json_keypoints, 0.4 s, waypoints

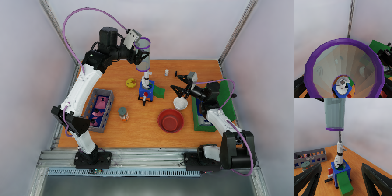R 337 -151 286, 54 84 0, 84 -54 1, 68. L 413 25 438, 55 -75 -36, -80 -60 3, 74. Camera -160 -12 966, 51 2 -86, 1 -100 -1
{"right": {"points": [271.9, -252.0, 286.2, 299.4, -127.1, 286.0, 373.8, -174.7, 286.5]}, "left": {"points": [346.6, 114.9, 481.6, 375.1, -3.5, 439.3, 450.3, 52.9, 436.6]}}

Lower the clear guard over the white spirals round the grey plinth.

{"right": {"points": [271.9, -252.0, 286.3, 299.1, -126.9, 286.1, 374.1, -174.9, 286.5]}, "left": {"points": [357.6, 100.1, 450.4, 389.9, -17.7, 413.1, 460.1, 34.6, 411.6]}}
